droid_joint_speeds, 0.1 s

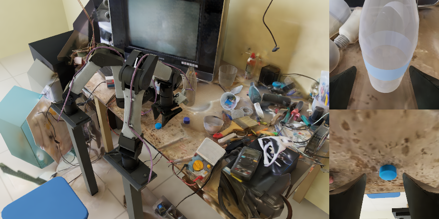R joints 17 103 62 -48 0 27, 260 -131 28, 2 1 -100, -17 -98 -1, 60. L joints -43 131 43 82 -55 -6, 407 35 34, 98 20 -6, 20 -98 2, 86. Camera -392 -822 894, 54 55 -64, 71 -70 0

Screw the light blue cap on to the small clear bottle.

[0.00, -0.03, -0.03, 0.03, -0.01, -0.05, 0.31, 0.01, 0.00, 0.00, -0.01, 0.01, -0.02, 0.00]
